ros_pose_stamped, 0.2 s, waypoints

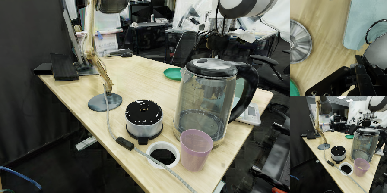R 460 -63 108, -1 0 -100, -50 87 1, 5. Camera 204 530 349, 65 -58 -49, -67 -74 -2
pose: {position: {x: 0.4603, y: -0.0633, z: 0.1084}, orientation: {x: 0.258, y: -0.966, z: -0.002, w: 0.004}}
gripper: {position: 0.0052}

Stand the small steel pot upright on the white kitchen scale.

pose: {position: {x: 0.4327, y: -0.0779, z: 0.1054}, orientation: {x: 0.260, y: -0.966, z: 0.000, w: 0.002}}
gripper: {position: 0.0003}
